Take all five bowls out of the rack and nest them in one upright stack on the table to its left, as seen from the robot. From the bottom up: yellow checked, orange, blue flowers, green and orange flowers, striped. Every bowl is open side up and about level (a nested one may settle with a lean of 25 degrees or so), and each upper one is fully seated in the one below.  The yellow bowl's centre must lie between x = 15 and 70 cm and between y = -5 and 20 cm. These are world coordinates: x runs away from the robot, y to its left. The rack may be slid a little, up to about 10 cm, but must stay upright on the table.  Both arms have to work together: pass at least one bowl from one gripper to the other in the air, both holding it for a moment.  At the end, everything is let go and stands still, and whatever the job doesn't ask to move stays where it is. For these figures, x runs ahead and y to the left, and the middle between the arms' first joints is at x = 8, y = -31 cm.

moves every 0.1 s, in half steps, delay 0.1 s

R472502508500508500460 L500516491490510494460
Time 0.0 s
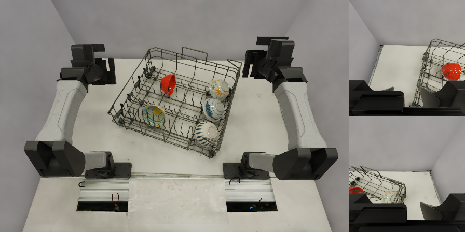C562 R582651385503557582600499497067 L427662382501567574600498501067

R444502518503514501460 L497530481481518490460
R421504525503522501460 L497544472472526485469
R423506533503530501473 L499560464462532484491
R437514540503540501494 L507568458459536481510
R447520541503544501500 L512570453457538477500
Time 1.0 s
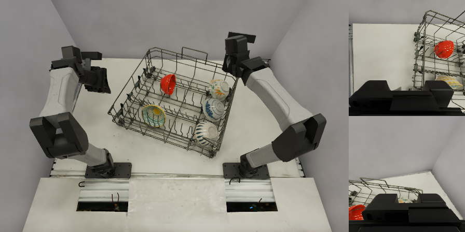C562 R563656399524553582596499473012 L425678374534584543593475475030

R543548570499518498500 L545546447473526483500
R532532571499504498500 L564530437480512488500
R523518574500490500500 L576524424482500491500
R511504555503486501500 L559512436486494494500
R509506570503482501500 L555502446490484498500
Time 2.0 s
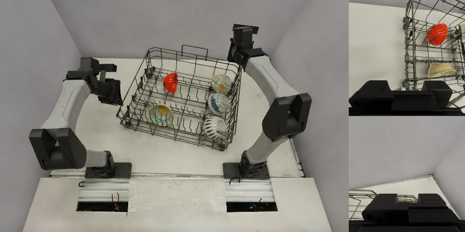C562 R571661420518554582598498480012 L442682361532586540594474479029

R490514568503474501500 L578514416472478485500
R487516570501472502500 L583514416469474484500
R488516558500476500500 L569514425472478485500
R484518565501472502500 L581514422470476482500
R481518567501470502500 L584514423471472483500
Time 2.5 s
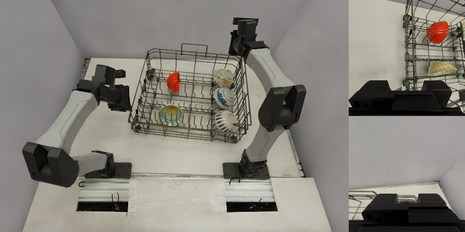C562 R572660430508553584600498492012 L453682353528587540596473492028

R481520555498474501500 L569514433475478486500
R483522541498480501500 L551514442476484483500
R483524520496486502500 L526514459477488487500
R488524511496490502500 L515514468481492490500
R488524511496492502500 L515514468482498491500
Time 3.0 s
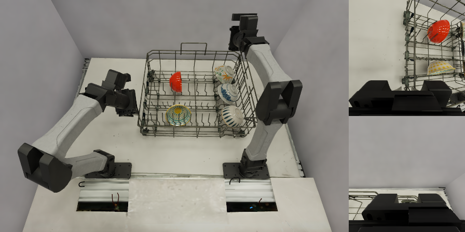C562 R571660435502552585600498499012 L459682349527588540595470502028

R488516481496492502500 L494498467484500490500
R489506454496494502500 L471484466485502492500
R493498431496496502500 L456470464485506492500
R499494428 L458470472490506498500
R503450415 L470434477496508500500
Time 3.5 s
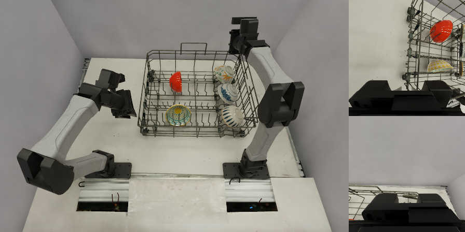C562 R570662429499554584600499502012 L454678346530588536594465507028

R504418399 L479406473496510502500
R503434410 L484422477496506505500
R502464434 L485462483494504505500
R502504461490502498500 L486512478486504507500
R502532474485504497500 L487524480484502508500
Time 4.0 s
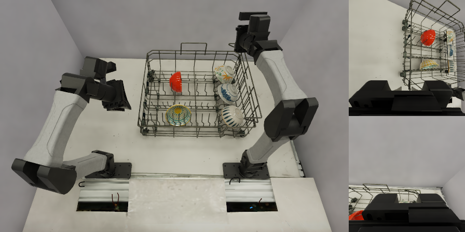C562 R570647420498548588600500503012 L453664344533586538593463502028

R503534476486504498500 L487520489488502506500
R502530478487504498500 L488518490490502507500
R501526481488502499500 L490516494492500506500
R503518485493502499500 L494510497496500505500
R504506491 L493506499
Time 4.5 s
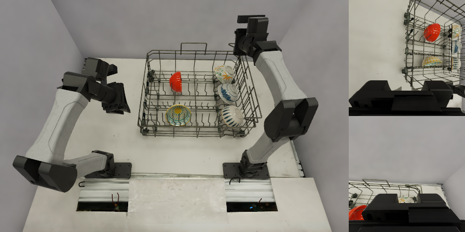C562 R570652417498554584600500503012 L452666342532589533594465503028

R504498498 L495502503
R504488500 L496502505
R503484501
R503486501
R501484502
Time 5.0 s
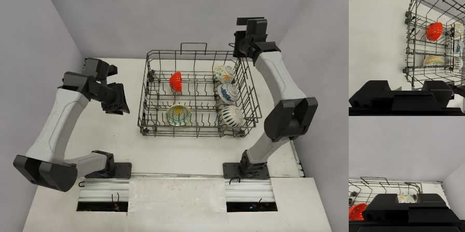C562 R570653416498555584600499502012 L452666343531589533594467503028

R501486502
R501490502
R499492503
R499492503
R500494504
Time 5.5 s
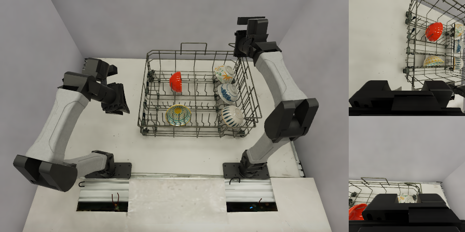C562 R570652416498554584600499502012 L452666343530590533594467503028

R500496504
R500496504
R499496503
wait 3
L519500506508512507500
L536502508515524515500
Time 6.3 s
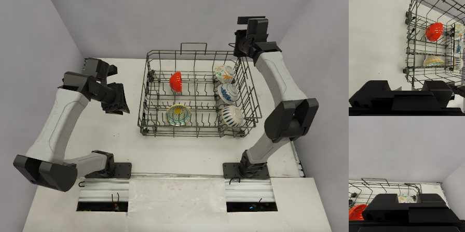C562 R570652417498553585600500502012 L452667343530589533594467503028

L549504513523536522500
L552504518526536525500
L547502525529534525500
L546500528530534527500
L545498531532536526500
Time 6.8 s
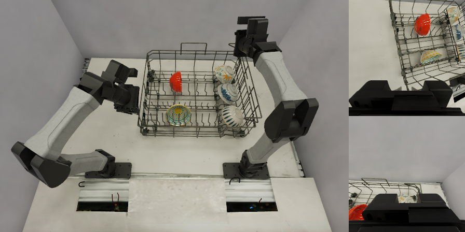C562 R570652417498553585600500502012 L463669344526590536595482474028

L548494531532536526500
L551488532535538524500
L553486533535538524500
L553486533537538524500
L553486533535538524500
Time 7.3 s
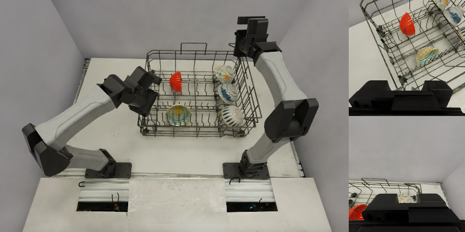C562 R570652417498553585600500502012 L474672347521587544584507446028

L555486532534540523500
L558486533534542523500
L560488532536542522500
L561488531534542523500
L563490530533542521500
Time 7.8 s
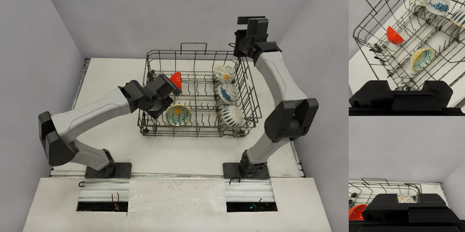C562 R570652417498553585600500502012 L484675351520583552563530429028

L562492528533542521500
L561490527533540519500
L555490523530538518500
L546492519524532517500
L530492514517522511500
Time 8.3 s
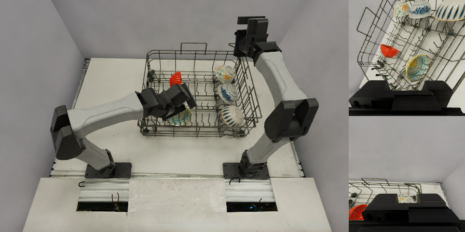C562 R570652417498553585600500502012 L493676354523577559541548422028

L525492509514518510500
L523494509514516509500
L525498505512516510500
L527500504512516510500
L524502503512516510500
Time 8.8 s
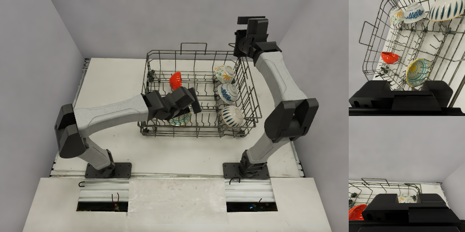C562 R570652417498553585600500502012 L497676356524575562532554422028

L524502503512518510500
L519500501508514507500
L513500500505508506500
L508500498505506504500
L507498496
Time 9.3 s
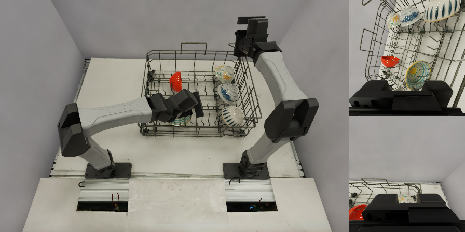C562 R570652417498553585600500502012 L499677356525573563526558423028

L507496496
L505498497
L505498497
hold
hold
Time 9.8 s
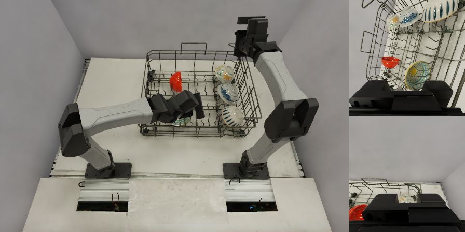C562 R570652417498553585600500502012 L499676356526573564524559423028

hold
hold
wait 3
R500500500500500500540 L507514517495500498500
R500500500500500500540 L513530534492500497500
R500500500500500500540 L521540541492502497500
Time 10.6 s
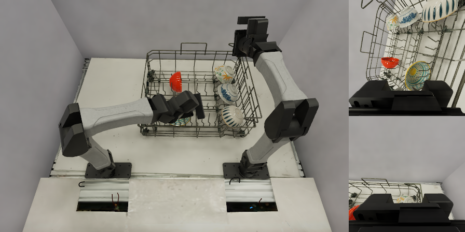C562 R570652417498553585600500502045 L500678357525573563523559422028

R500500500500500500529 L520540543494502497500
R500500500500500500516 L521528532497504495500
R500500500500500500505 L520520521499504494500
L514514513497502495500
L506512508
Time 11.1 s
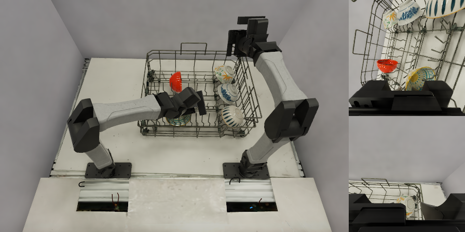C562 R570652417498553585600500502074 L503684363526574562523558422028

L501512506
L499508503
L498504501496502497472
L497502499497502499472
L497502499497500499483
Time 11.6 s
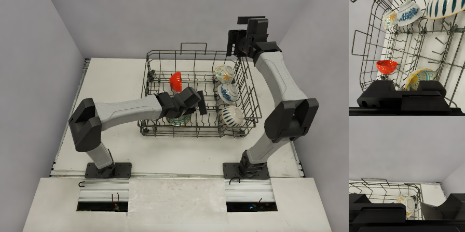C562 R570652417498553585600500502074 L504684364525574563523558422004

L496504497
L497498495501500497500
L499492489507500496500
L499478485523500497496
L496466479536500495496
R480506497497502499500 L495446478543500496497
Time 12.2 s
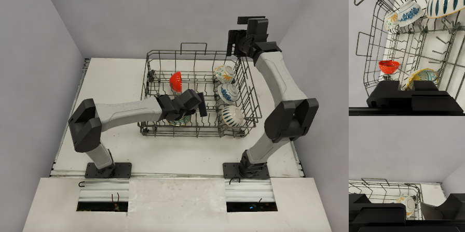C562 R570652416499553585600499502074 L504683362525566570521567429004

R460514492494502497500 L494430485546498494497
R442520488491502496500 L496410502535498493497
R441530486488502495500 L496386518524496490497
R465536489488504495500 L498388522518496486497
R477544490487508496500 L500376534505496484497
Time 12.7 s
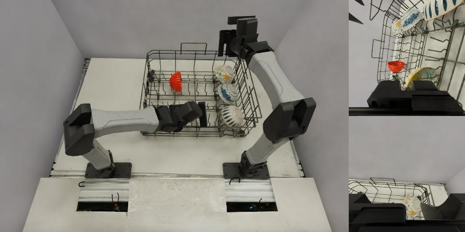C562 R559650415497553585600498505074 L504677360525559577516576437003

R477548491484508495500 L500368543496494484497
R473552492483506493500 L496370549488494486497
R464556492483504493500 L470396538482490482497
R464556492483504493500 L437440522476488483498
R466554491483506493500 L411480503469488492498
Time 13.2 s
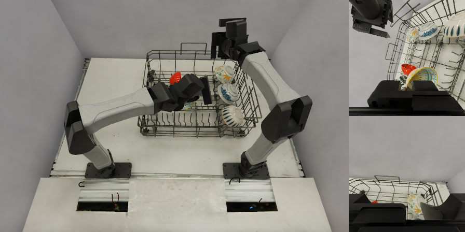C562 R552653413499555584600497503074 L503656370527559576528571435003

R466552491483506493500 L398480495465488489498
R464552492483506493500 L401458491468486478498
R467552493483506493500 L410440493474486471498
R466554491482506491500 L415434492475486470498
R466556491482506491500 L417442492474486471498
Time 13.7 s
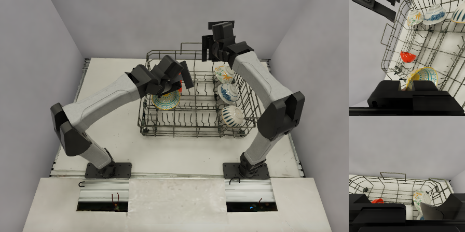C562 R542656411501558581600495503074 L482655372522574564540553425003

R468554490484506490500 L422454489473488474498
R467554488484506490500 L417462487471486475498
R467554488484506490500 L415464484470486473498
R468552490484506490500 L423464482474488473498
R468554490484506490500 L425470481474488473497
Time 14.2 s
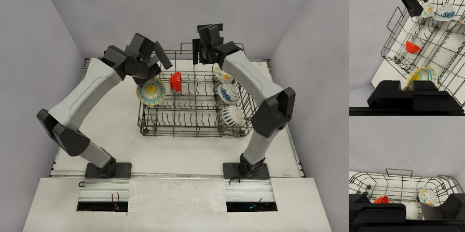C562 R533659409502561579600493503074 L464652375522582553557533425003

R467556488484506490500 L426478480473490474498
R469556489484506490500 L433482481475492474497
R468556487484504490500 L434492485474492475498
R467556488484504490500 L437506488471494475497
R471556488486504490500 L444512488472494476497
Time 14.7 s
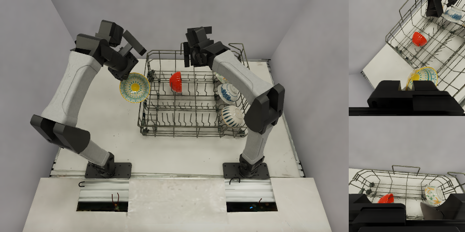C562 R525663408504564577600492502074 L447652375526587541569513429003

R469556489485504488500 L446522487472494476497
R468558487485506488500 L450528486474494475497
R469558489485506488500 L453530488475494474497
R471560488485506488500 L456540489475492477497
R473564487485504488500 L460552487472492476497
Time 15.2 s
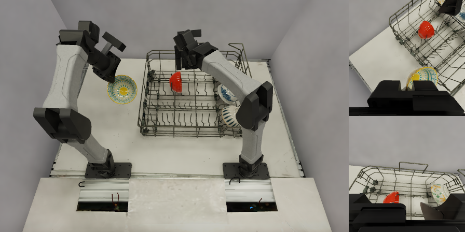C562 R517666406505566575599490502074 L434659376530591530576497435003

R473564487485504488500 L465562484470490477497
R473564487485504488500 L465568484469490475497
R473564487485504488500 L468568487472488476497
R474566489485504488500 L471568488472488476497
R486560490487504489500 L486542490481492481497
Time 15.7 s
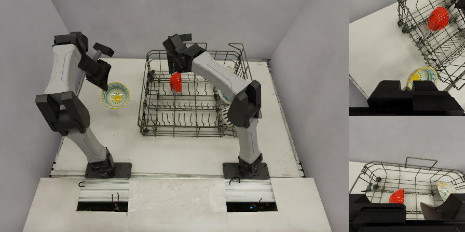C562 R510671405507569572599488502074 L423674374536592514580477445003

R488560490487504489500 L486542494484490481497
R486560490486504487500 L484548495484488481497
R480562492486504487500 L479558495478486480497
R484562490489504488500 L484552495481488481497
R489564488488502486500 L488544495485490483497
